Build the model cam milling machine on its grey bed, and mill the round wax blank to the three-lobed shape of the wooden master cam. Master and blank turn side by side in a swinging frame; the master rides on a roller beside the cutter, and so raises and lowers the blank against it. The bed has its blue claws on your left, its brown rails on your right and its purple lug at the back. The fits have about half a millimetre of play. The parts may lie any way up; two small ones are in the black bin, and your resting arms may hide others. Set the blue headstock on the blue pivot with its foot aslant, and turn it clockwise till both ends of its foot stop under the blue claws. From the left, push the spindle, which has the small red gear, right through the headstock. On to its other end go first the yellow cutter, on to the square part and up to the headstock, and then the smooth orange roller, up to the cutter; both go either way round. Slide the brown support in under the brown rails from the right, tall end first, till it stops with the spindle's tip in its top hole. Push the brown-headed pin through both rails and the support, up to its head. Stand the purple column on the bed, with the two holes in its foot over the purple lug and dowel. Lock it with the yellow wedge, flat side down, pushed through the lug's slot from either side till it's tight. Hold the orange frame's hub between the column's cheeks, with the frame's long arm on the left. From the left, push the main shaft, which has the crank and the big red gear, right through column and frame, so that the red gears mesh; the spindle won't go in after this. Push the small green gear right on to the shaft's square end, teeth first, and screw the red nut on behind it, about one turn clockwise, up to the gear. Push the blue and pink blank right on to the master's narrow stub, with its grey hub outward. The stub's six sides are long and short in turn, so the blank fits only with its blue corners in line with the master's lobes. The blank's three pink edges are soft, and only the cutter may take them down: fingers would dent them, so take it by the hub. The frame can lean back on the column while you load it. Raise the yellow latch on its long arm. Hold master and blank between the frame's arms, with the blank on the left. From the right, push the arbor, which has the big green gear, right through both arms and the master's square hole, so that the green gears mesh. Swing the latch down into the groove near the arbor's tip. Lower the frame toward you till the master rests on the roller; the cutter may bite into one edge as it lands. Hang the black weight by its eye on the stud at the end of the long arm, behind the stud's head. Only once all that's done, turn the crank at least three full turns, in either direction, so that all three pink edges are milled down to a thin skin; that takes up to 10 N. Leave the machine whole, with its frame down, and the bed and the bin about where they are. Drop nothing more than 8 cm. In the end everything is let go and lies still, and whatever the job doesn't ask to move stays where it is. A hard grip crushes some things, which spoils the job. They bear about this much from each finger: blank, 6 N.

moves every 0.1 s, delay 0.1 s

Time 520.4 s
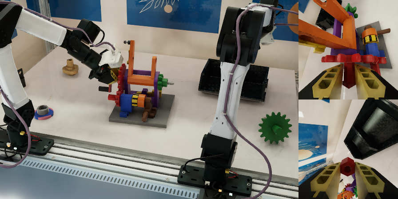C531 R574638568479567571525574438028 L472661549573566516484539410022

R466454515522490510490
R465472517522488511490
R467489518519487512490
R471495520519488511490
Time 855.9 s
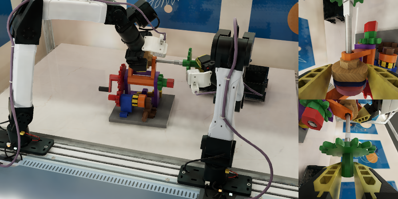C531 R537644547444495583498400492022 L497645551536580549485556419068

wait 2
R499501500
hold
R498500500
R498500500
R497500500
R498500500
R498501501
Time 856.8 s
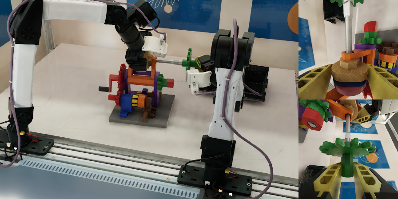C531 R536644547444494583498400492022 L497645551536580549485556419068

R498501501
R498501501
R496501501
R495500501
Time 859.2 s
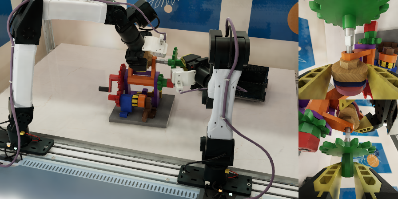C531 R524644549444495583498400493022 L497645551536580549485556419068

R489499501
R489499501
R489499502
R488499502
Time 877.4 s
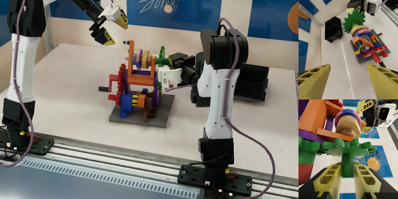C531 R514644551445495583498400493022 L473632569573568489454536419079

L506503495501503494500
L506503493500502495500
L506503492499502496500
L506505491498502497500
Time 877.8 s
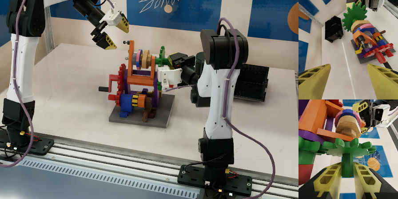C531 R514644551445495583498400493022 L474636570574567490454538419079

L506503490498502497500
L506505490497502498500
L505507490496501498500
L504509490496501499500
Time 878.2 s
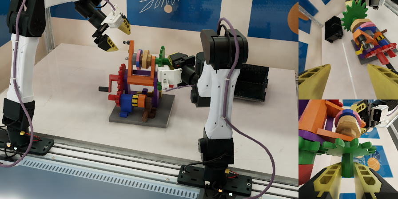C531 R514644551445495583498400493022 L476637570574566490454539421079

L503508490495500499500
L503505491495500499500
L502503492496500499500
L501503492496500499500
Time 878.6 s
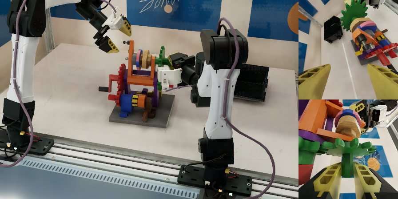C531 R514644551445495583498400493022 L476638570574566489454539421079

L501503491496500499500
L501503491495500499500
L501501492496500499500
L501497494498500498500
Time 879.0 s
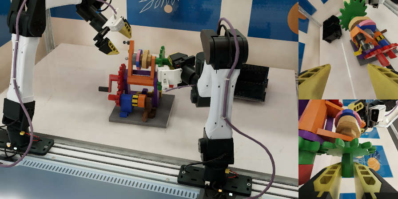C531 R514644551445495583498400493022 L476640569573567488454537419079

L501496495
L501495496
L501493498
L500495499
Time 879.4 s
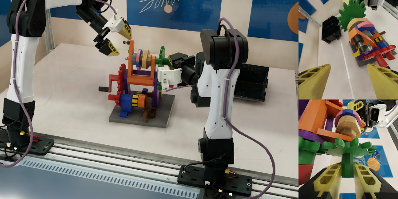C531 R514644551445495583498400493022 L476640568574566487454536419079

hold
hold
hold
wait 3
L500501501500500500460
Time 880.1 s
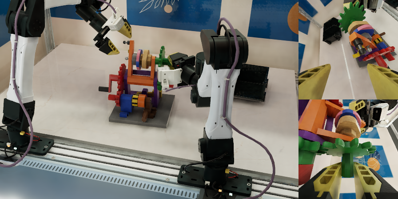C531 R514644551445495583498400493022 L476638568575565487454537419079

L500501501500500500460
L500501501500500500460
L500501501500500501460
L500501501500500500471
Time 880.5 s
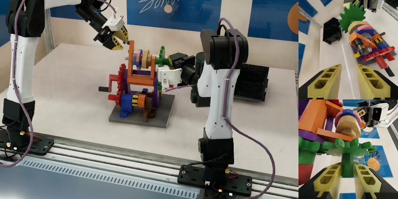C531 R514644551445495583498400493022 L477638568575565487454537419006

L500501501500500500495
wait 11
L501502499
L502502498501501500500
L504504498
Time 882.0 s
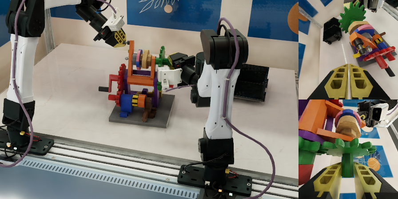C531 R514644551445495583498400493022 L477638568575565488454537419000

L505507497
L505506497
L506507497
L506507498
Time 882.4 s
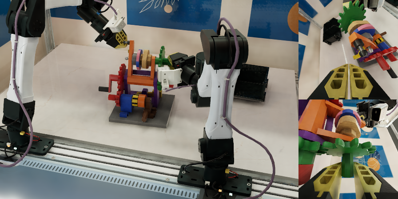C531 R514644551445495583498400493022 L478639568575565487454539420000

L506508498
L506509498
L507510498498498502500
L507512498498498502500
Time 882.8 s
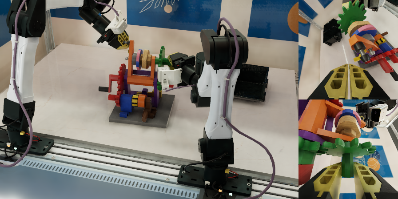C531 R514644551445495583498400493022 L480640567576564487453540421000

L506510499498498502500
L503511499498498502500
L502513499499498502500
L501515497498498503500
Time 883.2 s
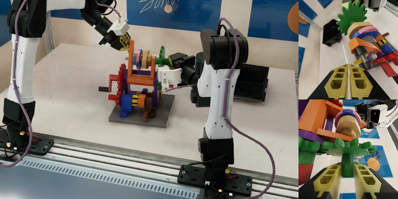C531 R514644551445495583498400493022 L481642566576564487453540421000

L502512497499498503500
L501509497
L500509497
L498510496500498502500
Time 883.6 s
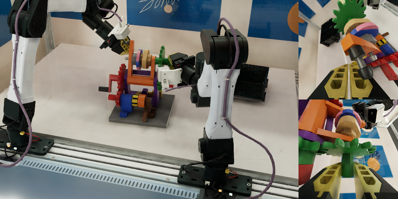C531 R514644551445495583498400493022 L482646565576564486453538420000

L498506496
L498503494
L498501493
L498500491
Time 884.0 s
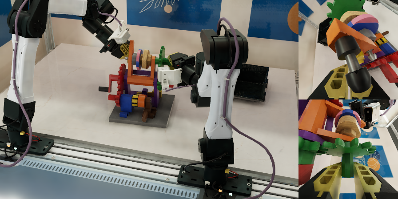C531 R514644551445495583498400493022 L482649564575564485453537420000

L497500491
L497500491501498502500
L498500492501498502500
L498500492501498502500
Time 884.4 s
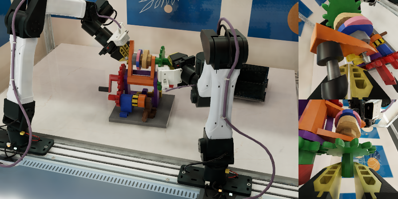C531 R514644551445495583498400493022 L481649562576564485453537420000

L497501491501498502500
L497501492500498502500
L497501492499498503500
L498501493499498503500
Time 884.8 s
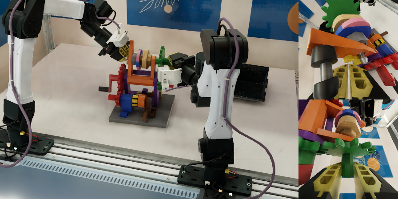C531 R514644551445495583498400493022 L481649561577563487454540421000

L498502493499498504500
L498502493499498504500
L498502493498499504500
L498502493498499503500
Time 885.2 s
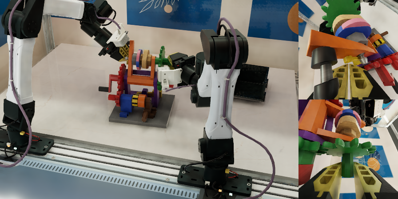C531 R514644551445495583498400493022 L481649561576564488454540421000

L498502495
L498503495
L498503496
L498503496
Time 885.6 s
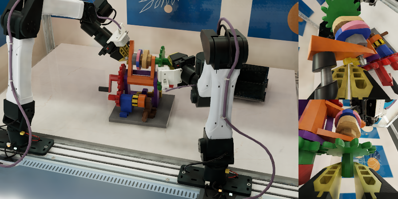C531 R514644551445495583498400493022 L481649561576564489455540420000

L498503497
L498503497
L498503497
L498503497
L498503497
L498503497
L499503497
L499503497
L499503497
L499503497
L499503497
L496504503497501502500
L494505508495502502500
L490493507497502501500
L488482507500501498500
L489482506502501498500
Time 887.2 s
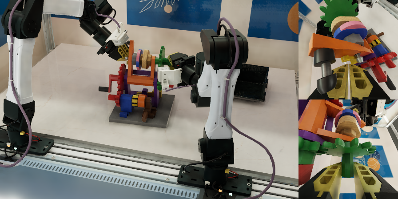C531 R514644551445496583498400493022 L478649559573567484452533419000

L491482510505500497500
L497479516509500494500
L501477520511500493500
L503477520511500492500
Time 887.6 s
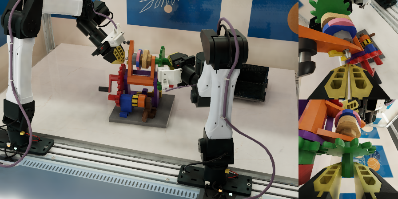C531 R514644551445496583498400493022 L475650556570569480451526417000

L505476520511500492500
L505476520511500492500
L505476521512500492500
L505479519511500492500
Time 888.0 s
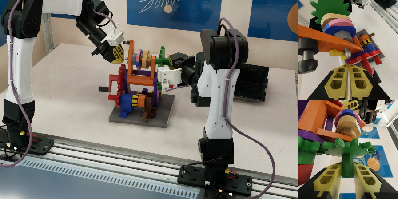C531 R514644551445496583498400493022 L475649557570568481451528418000

L505484515509500493500
L505489510506500495500
L505493508505500497500
L504497506503500498500
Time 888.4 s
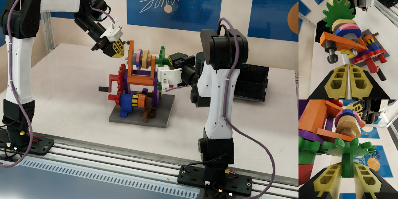C531 R514644551445496583498400493022 L475644560574566485452535420000

L502499503
hold
hold
hold
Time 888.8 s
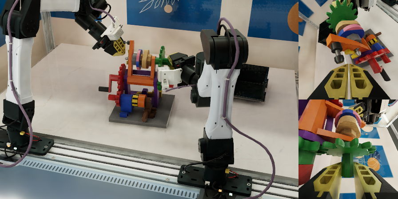C531 R514644551445496583498400493022 L476644561575565486453537420000

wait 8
R499500500500500500514
R500500500500500500513
R500500500500500500511
R510501504500505500500
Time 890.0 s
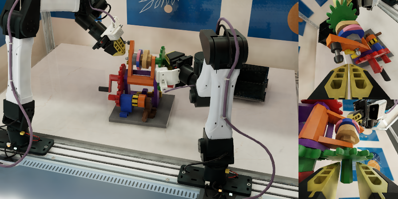C531 R510644550440495580498400493033 L476644561575565486453537420000

R515501506500507500500
R515501506500507500500
R514501506500507500500
R512501505500507500500
R511501505500506500500
R510501504500505500500
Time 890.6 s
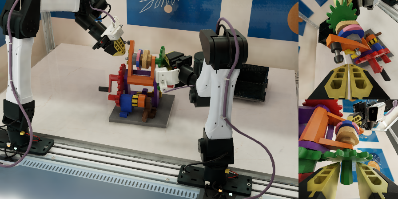C531 R511644550440495580498400493033 L476644561575565486453537420000

R507501503500504500500
R504501502
hold
hold
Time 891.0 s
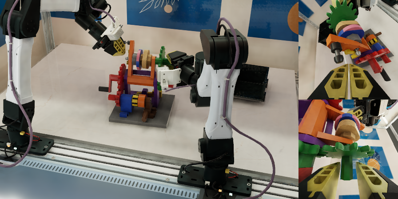C531 R513644551443495582498400493033 L476644561575565486453537420000

hold
hold
R505501487500498500500 L502496502497499502540
R511501474499497501500 L504492504495498503540
R521504466497497502500 L507480501492495506540
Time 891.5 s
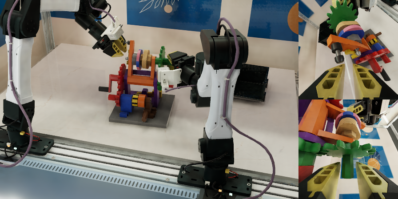C531 R516646550445497584497400495033 L476641562575565487453539421039

R524501463496495503500 L508478495488492511521
R516502471495494503500 L505489492486492512513
R510496488492494506500 L502500490485488515500
R506490502489494508500 L499511491483484518500
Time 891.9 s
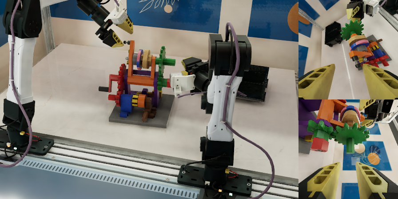C531 R525646543448498585498400496033 L480630562575566488456535418060

R510490511485497510500 L499515494483480520500
R511490516483500511500 L500515496485478520500
R510497513480501513500 L500516497486477520500
R510502510478502514500 L499517499487476520500
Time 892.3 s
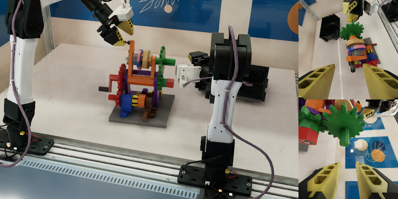C531 R530643548450503587504400507033 L481629559567573490465519408060

R511501507478503514500 L499517501489475519500
R511497506479504514500 L499517502490474519500
R511494503479504514500 L499516502491473518500
R511493501479505514500 L499515503492473517500
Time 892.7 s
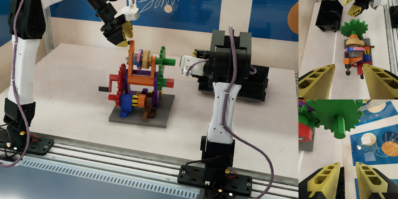C531 R534644552453515587516404525033 L482630557558581495483507402060

R511493498479505514500 L498514504493472516500
R510493495479506514500 L498514504494472515500
R510492492479507514500 L495506506497471513500
R509491489479507514500 L493499507500471511500
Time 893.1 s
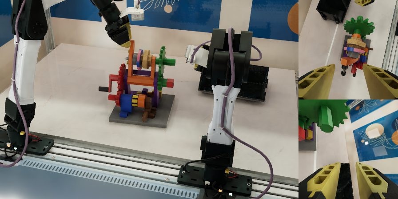C531 R539642553457528586529414542033 L482631555548588503508499400060

R508490486479507514500 L493497508501471510500
R508490484480507515500 L493497507502470509500
R506492481480508515500 L494497505502470508500
R505493479480508515500 L495497505502470508500
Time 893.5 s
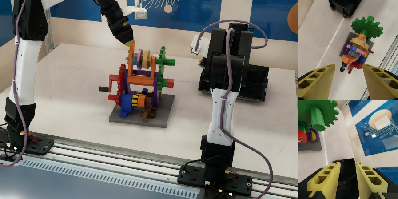C531 R543640552460537584540425552033 L482630555541591511529499404060

R503494477480508515500 L495494506503470506500
R503494476481508514500 L495493507504469505500
R502494474481508514500 L496499507504469506500
R501493473481509514500 L497500506504469506500
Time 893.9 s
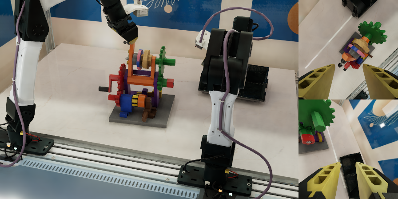C531 R546641547463549579554442561033 L482627554533592521554500416060

R500492472482509515500 L500502507505469505500
R498491470482509515500 L501506508505468505500
R497491468482509515500 L501509508506468505500
R496490467482509514500 L501507509507469504500
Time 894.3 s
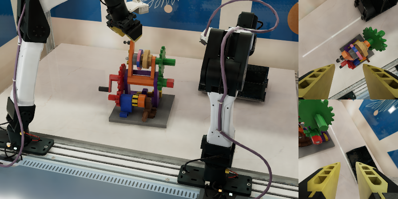C531 R548640541465558574564457564033 L483626553527592529571502429060

R495489465482510514500 L499503509508469502500
R494489463482510514500 L498498510510469500500
R492488462482510514500 L498497511512469497500
R491488462483510514500 L498496511513471495500
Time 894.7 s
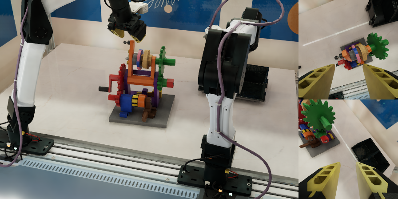C531 R550639533466567566575477562033 L484625552518590539588503452060

R490490469487507512500 L498497512511477496500
R490491471488507511500 L496495513512478495500
R491491474489506510500 L494489513514479493500
R492490478492505508500 L495490511513482494500
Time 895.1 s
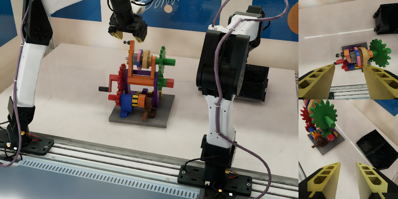C531 R549638527465572560580489559033 L484626553513588545594503467060

R492489483494504507500 L495491512512487494500
R492491486496502506500 L496493514511490495500
R493490488497502505500 L496497515510492497500
R494490489497502505500 L497498515510493498500
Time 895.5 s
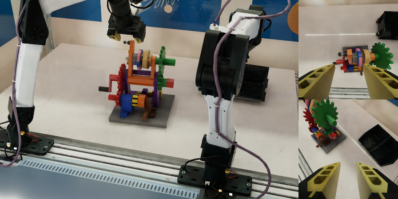C531 R549638524465574557582495557033 L482627553511586549597501476060

R493490490498502505500 L498498515510493498500
R494491490498501504500 L496498515509494498500
R493492491498501504500 L497494514509494498500
R493491492499501504500 L496491514509495498500
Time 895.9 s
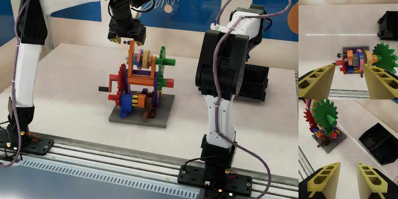C531 R549638524465575556583497556033 L482630554511586550597501477060

R493491493499500504500 L496490514509495498500
R493492493499500504500 L496490513509495498500
R494492494500500504500 L495491512509495499500
R494494495500500503500 L495491512508495499500
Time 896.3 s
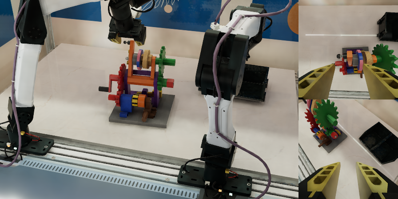C531 R549637523465575555583499555033 L483630554511585551597500478060

R495495497 L496492511507495499500
R495495499 L497494509506496499500
R496497500 L498496506504497500500
R497498501 L498499503
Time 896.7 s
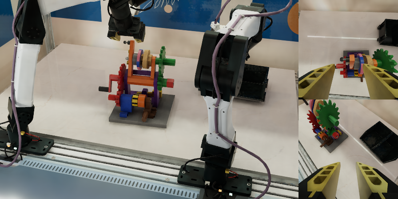C531 R548636521464575555584500554033 L482628557510582556598500481060

R498499501 L499499501
L500500499
hold
hold
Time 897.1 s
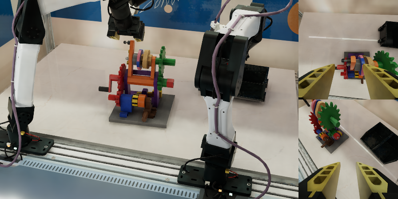C531 R548635521463574555584501555033 L481627558509581558598501483060

L500503501
L500505503
L500505503
L500505502
L501503501
L501503500
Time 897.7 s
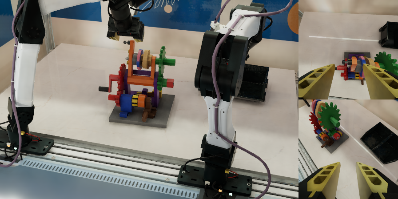C531 R548635521463574555584501555033 L481628558509581558599501484060

L501502500
L501503500
L501503500
L501503500
